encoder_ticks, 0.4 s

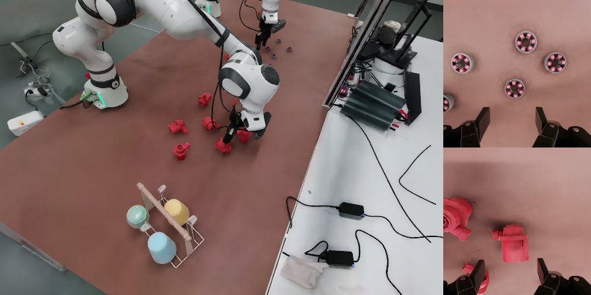R joints -2 42 2 -82 -2 106 -3, 640 -535 110, -27 -1 -96, 6 -100 0, 71. L joints -17 27 -17 -116 9 140 -25, 507 205 91, -2 -1 -100, -22 -98 2, 58. Camera 853 -1126 859, -22 56 -80, 89 44 6
2021,2521,2066,1119,2022,3255,2017,71,1849,2355,1856,734,2149,3639,1763,58

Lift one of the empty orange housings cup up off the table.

2021,2521,2066,1119,2022,3255,2017,72,1838,2364,1866,748,2168,3640,1745,58
